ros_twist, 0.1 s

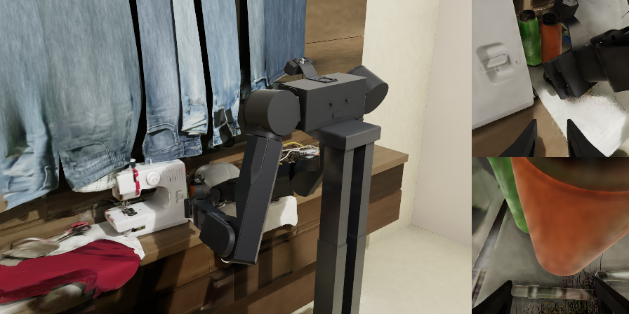R 517 73 15, 72 10 -68, 14 -99 0, 68. L 385 178 108, 78 -49 -38, -53 -84 0, 24. Camera -986 1161 906, 72 -61 -34, -64 -76 0

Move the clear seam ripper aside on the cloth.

right_twist: {linear: {x: -0.017, y: -0.023, z: 0.095}, angular: {x: 0.02, y: 0.02, z: 0.26}}
right_gripper: {position: 0.061}
left_twist: {linear: {x: 0.000, y: 0.000, z: 0.000}, angular: {x: 0.00, y: 0.00, z: 0.00}}
left_gripper: {position: 0.026}
